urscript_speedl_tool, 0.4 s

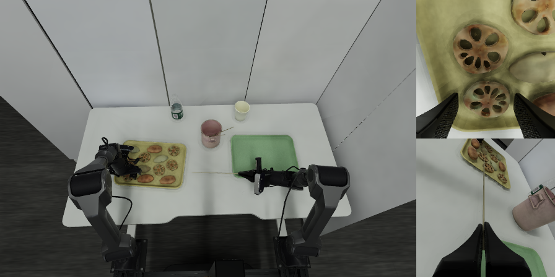R 157 967 393, -87 39 29, 0 -59 80, 1. L -341 1019 405, 1 100 -2, 99 -1 -17, 69. Camera 1034, 1 86 50, 100 -2 0

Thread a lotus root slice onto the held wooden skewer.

speedl(in_tool([0.000, 0.000, 0.000, 0.00, 0.00, 0.00]), a=5) # right
rq_move(255) # right
speedl(in_tool([0.002, -0.001, 0.000, 0.00, 0.01, 0.02]), a=5) # left
rq_move(102) # left
